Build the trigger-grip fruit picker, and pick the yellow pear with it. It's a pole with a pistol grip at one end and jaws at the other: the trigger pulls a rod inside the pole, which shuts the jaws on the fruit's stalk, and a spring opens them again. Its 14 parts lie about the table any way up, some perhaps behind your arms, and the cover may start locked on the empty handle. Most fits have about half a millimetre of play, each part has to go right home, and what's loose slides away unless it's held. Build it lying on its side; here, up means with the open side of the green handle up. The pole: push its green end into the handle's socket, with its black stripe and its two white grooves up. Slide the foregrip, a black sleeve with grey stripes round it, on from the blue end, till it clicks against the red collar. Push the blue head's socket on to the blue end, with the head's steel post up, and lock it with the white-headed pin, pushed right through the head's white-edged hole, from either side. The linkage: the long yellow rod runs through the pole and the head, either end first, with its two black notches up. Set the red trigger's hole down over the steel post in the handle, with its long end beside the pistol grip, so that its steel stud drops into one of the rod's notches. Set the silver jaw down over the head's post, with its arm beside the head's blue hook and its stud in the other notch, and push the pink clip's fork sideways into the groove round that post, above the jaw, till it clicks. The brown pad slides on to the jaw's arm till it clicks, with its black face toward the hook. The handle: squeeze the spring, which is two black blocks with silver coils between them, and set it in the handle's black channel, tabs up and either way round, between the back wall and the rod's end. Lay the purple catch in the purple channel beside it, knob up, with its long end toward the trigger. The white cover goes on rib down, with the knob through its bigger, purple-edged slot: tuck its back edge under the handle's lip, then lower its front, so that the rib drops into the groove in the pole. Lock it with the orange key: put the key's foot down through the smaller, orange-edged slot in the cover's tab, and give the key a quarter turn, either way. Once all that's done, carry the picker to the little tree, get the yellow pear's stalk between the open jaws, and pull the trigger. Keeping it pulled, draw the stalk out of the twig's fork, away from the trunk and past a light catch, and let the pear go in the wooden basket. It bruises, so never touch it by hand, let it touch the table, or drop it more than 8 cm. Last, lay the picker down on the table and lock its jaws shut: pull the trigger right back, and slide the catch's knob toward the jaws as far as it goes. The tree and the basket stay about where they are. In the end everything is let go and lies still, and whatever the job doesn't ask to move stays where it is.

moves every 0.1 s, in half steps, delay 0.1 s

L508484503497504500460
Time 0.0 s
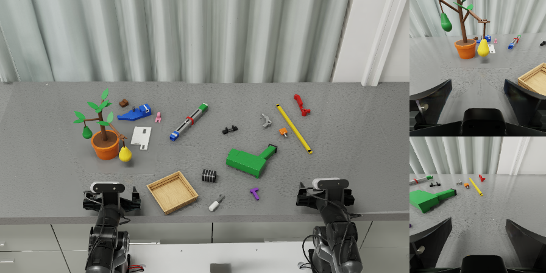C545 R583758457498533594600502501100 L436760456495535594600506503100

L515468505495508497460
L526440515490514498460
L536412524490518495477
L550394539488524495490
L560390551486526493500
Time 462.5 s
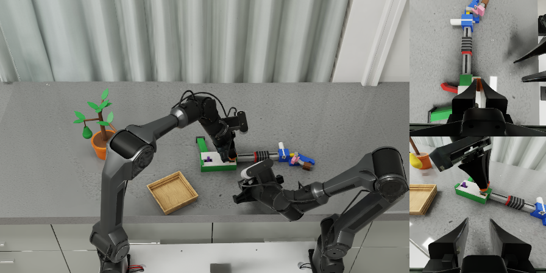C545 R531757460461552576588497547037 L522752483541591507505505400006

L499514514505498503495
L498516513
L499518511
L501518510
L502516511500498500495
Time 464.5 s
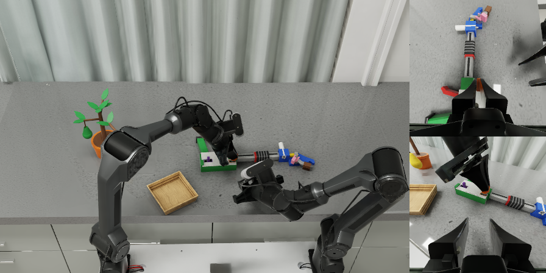C545 R531757460461552576588497547037 L523754485552585511508509401006

L492526507483502504495
L492528507482502507495
L493528504487502506495
L491528502490502506495
L491528502492500507495
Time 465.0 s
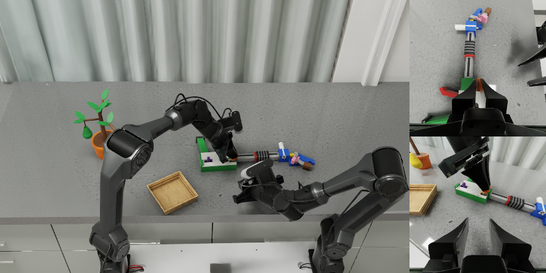C545 R531757460461552576588497547037 L523754485553585506508502400006

L491528502492500507495
L491528502494500508495
L493526501495500507495
L493526501495500507495
L493524501497500505495
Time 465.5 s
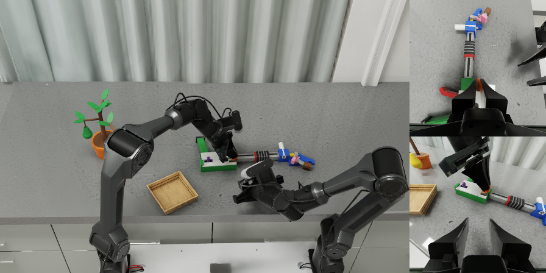C545 R531757460461552576588497547037 L523754486553585504507501400006

L493524501497500505495
L493524501497500505495
L493524501497500505495
L493524501495500507495
L493524501495500507495
L493524501497500505495
L492524499497500505495
L492524499497500505495
L495506497508500522495
L496486493520500536495
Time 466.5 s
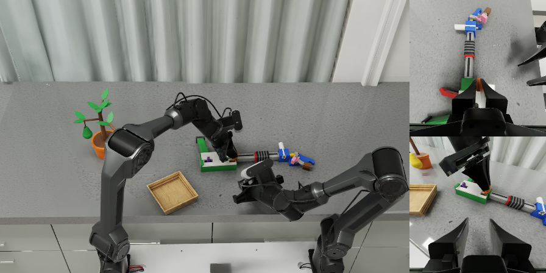C545 R531757460461552576588497547037 L523754486552585504507501400006

L495488494517500533495
L492492497511498519495
L496490498505498506495
L498482501
L500482503
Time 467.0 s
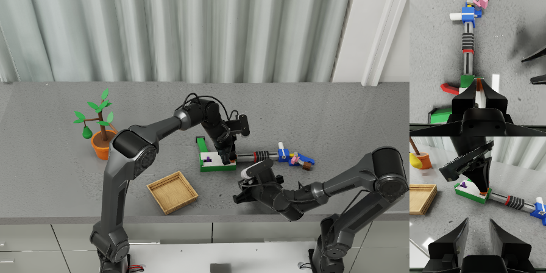C545 R531757460461552576588497547037 L522755485538592509506508400006

L500482503
L498484501
L498486501
L498488501
L498488501
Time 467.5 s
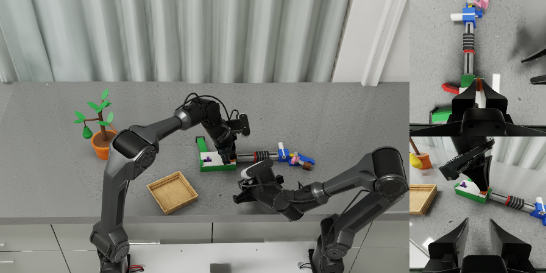C545 R531757460461552576588497547037 L522755485537592510506509401006

L500492500
L500496500
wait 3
L498502504
L492504507497500497495
L492508507
L495510504
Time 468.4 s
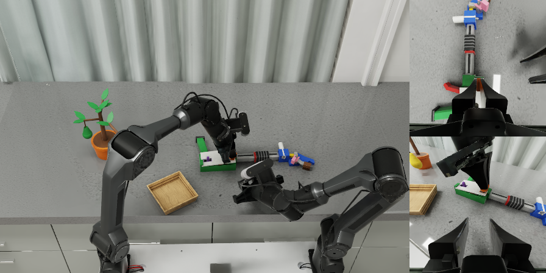C545 R531757460461552576588497547037 L522753485538592511506509401006

L501512502
L508510501
L508510503499500496495
L508510506501500492495
L504512507501500486495
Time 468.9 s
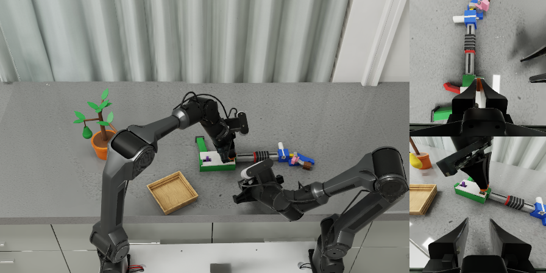C545 R531757460461552576588497547037 L522754485539591510506509401006

L501512504500500482495
L498508504504500480495
L501506504506500482495
L501508504505500488495
L503510503503498492495
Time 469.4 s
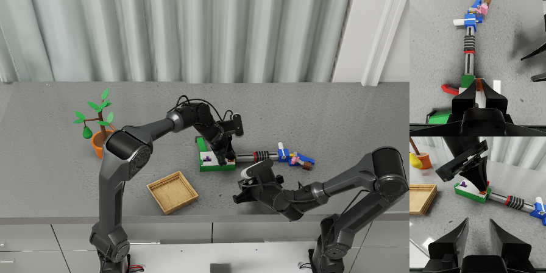C545 R531757460461552576588497547037 L521756485547587511505509401006

L504508502
L507506499
L507506496
L507506496
L506506498495500497495
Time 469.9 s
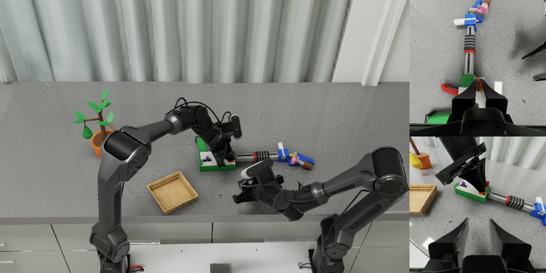C545 R531757460461552576588497547037 L521756485549586513506511401006

L505508496490500498495
L506508500486500496495
L505512503485500497495
L507514505483500496495
L507516505483500496495
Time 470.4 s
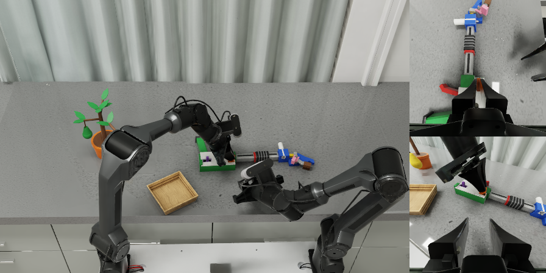C545 R531757460461552576588497547037 L521756485549587509507506400006

L505512503487500498495
L506510500492500497495
L506508500
L506506500
L507506499
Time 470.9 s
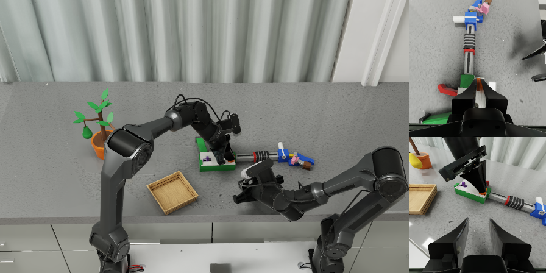C545 R531757460461552576588497547037 L521757486550587505507502400006

L506508500
L504506499
L504504499
hold
hold
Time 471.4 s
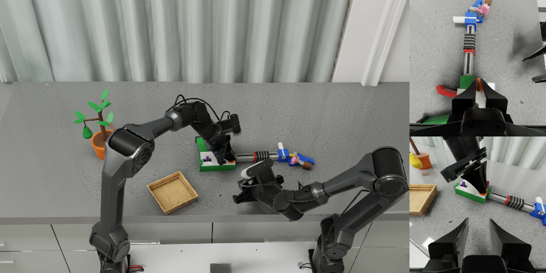C545 R531757460461552576588497547037 L521758486551586504507500400006

hold
hold
L499500498500488503495
L499500496500474503495
L500500497498448501495
L499500498500428500495
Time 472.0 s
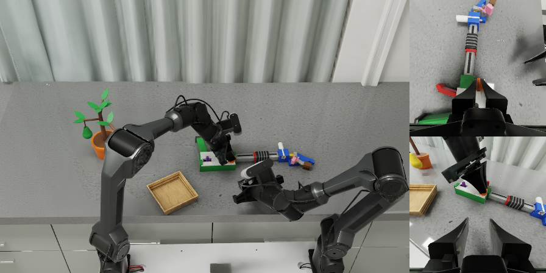C545 R531757460461552576588497547037 L521758486550586507516499401006

L499500498500428500495
L500500500502434499495
L500498500503442500495
L500500500503444500495
L500500500503446500495
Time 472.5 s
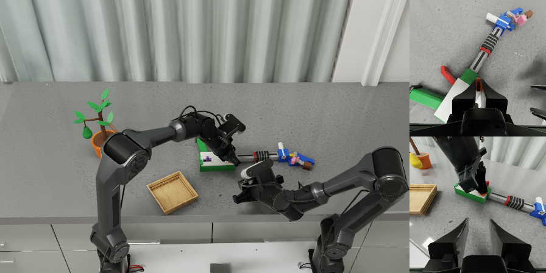C545 R531757460461552576588497547037 L521758486541587528559498419006

L499500498504446499495
L497500500506448500495
L497500500504448502495
L497500503505434503495
L497500505505418506495
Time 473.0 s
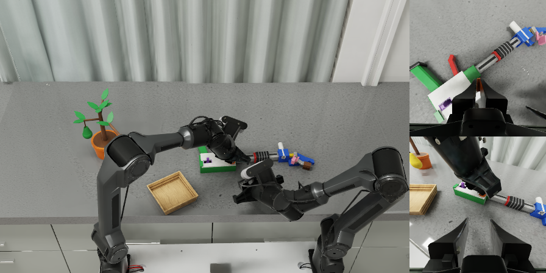C545 R531757460461552576588497547037 L522758485527587540586497449006

L495498507505414506495
L491498508507418508495
L491498508508438506495
L488498508509454508495
L489498509511476509495
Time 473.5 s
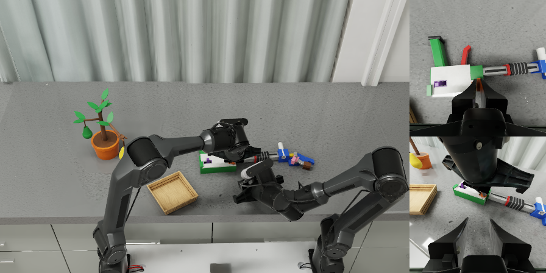C545 R531757460461552576588497547037 L523758484502589546600497501006

L489498509511490509495
L489496509509498511495
L489498509510502512495
L489498509510502512495
L489498509511502509495
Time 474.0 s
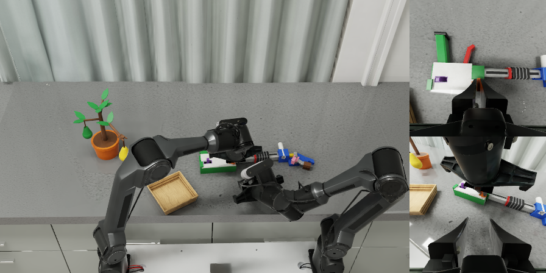C545 R531757460461552576588497547037 L523758484498589546599497510006

L491496508509502508495
L491496508507502508495
L491498508505500506495
L492496509
L492496507
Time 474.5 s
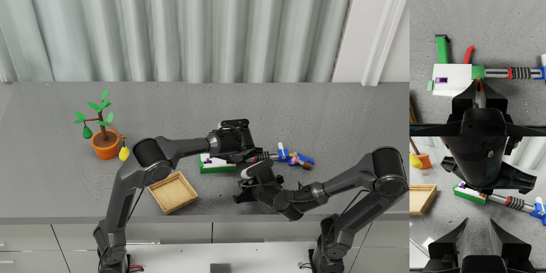C545 R531757460461552576588497547037 L523758485497587549600499508006

L494498505
L494498505
L495498504
L497498503
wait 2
L500498500500500500521
L502498499500502500521
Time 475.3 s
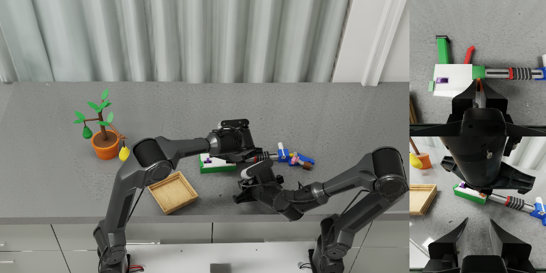C545 R531757460461552576588497547037 L522758485496587550600500508009

L503498500500502500514
L506498498
L506498498
L506498498
L506498498
L506498498
L506498498
L506498498
L506498498
L504498499
L504498499
L504498499
hold
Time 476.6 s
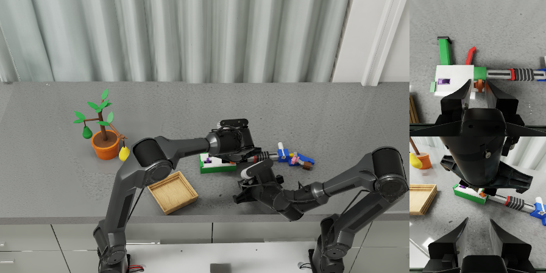C545 R531757460461552576588497547037 L522758485495586550600501508025

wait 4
R500500500500500500505 L499480493502502499500
R500500500500500500505 L500458487503504497500
L472438479
L442426473
L403434464500500497500
